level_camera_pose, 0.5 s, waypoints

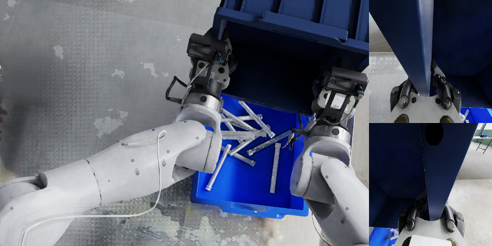R 308 874 329, 24 9 97, 97 0 -24, 5. L 74 872 390, 24 9 97, 97 0 -24, 5. Camera 1200, 0 97 23, 100 0 0
R577719332524509597597500476005 L518718348524509597597500476005

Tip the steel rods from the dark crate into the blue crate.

R575716330521551584597500476000 L516715345521550584597500476000
